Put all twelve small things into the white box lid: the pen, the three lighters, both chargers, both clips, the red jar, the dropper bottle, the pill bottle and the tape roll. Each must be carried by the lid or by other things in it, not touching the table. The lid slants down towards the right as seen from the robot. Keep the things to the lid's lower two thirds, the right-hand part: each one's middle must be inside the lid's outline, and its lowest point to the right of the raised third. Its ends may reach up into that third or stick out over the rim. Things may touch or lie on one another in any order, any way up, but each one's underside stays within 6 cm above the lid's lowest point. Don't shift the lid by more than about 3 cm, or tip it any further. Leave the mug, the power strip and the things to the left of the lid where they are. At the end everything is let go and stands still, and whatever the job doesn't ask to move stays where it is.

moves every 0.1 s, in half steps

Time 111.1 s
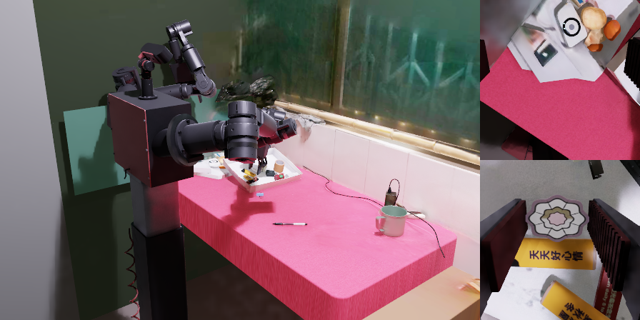C520 R521703768492589546577535446043e528621646 L445628797522595521596484476086e469598747

R502508501500500500514
R500502500500500500512
R500500500500500500510
hold
hold
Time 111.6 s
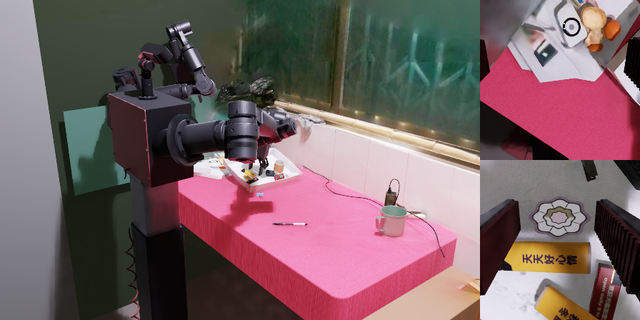C520 R521704768492589546577534446053e528620646 L445628797522595521596484476086e469598747

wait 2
R502490494
R503480490
R504476488500498500495
R504474488500498500495
R502476487498500499495
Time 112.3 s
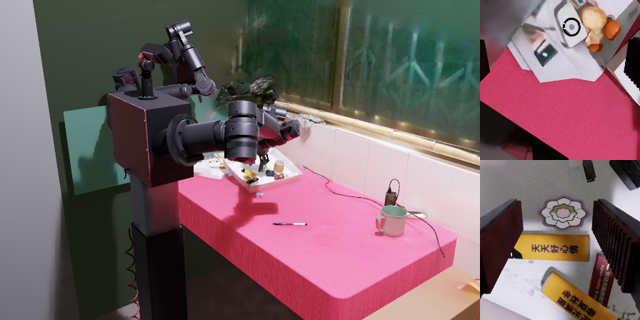C520 R522698766492588546577535447049e531622645 L445628797522595521596484476086e469598747

R500486493
R501496498
hold
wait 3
R500502490497494498500e505502496
R498508459490480490500e511500496
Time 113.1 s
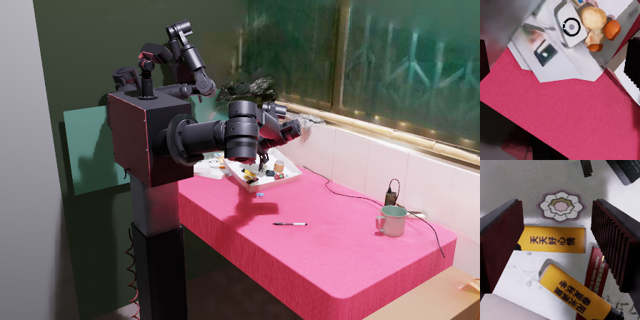C520 R522697763492590543580531449048e532622644 L445628797522595521596484476086e469598747

R498514422480462483500e519498494
R501516388471448479500e522492494
R509512367465440477500e524488495
R514506361462440477500e524486495
R519500367464446481500e522486494
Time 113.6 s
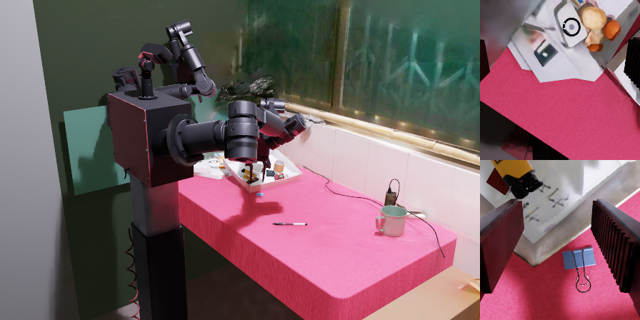C520 R523701731496599512600505492048e538621642 L445628797522595521596484476086e469598747

R520494390470456487500e519490494
R515494434482474494500e512494497
R506496475494492498500e507498498
R501498496
hold
